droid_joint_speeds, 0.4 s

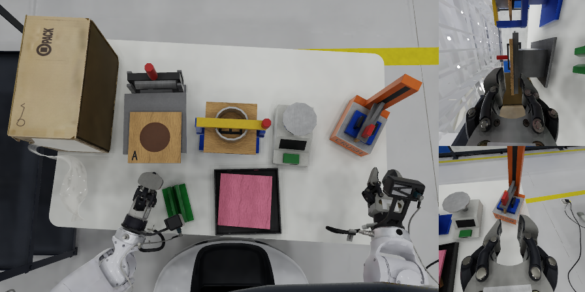R joints -104 -81 98 -119 -76 8 13, 356 -355 189, 91 -18 -38, -20 -98 -1, 31. L joints 58 -42 -16 -80 151 50 -34, 369 209 115, 93 -38 -2, -3 0 -100, 27. Camera 300 40 983, 17 0 -99, -3 -100 0

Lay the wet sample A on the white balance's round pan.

[0.00, 0.00, 0.00, 0.00, 0.00, 0.00, 0.00, 0.72, 0.03, -0.03, -0.11, 0.09, -0.02, 0.05, 0.09, 0.76]
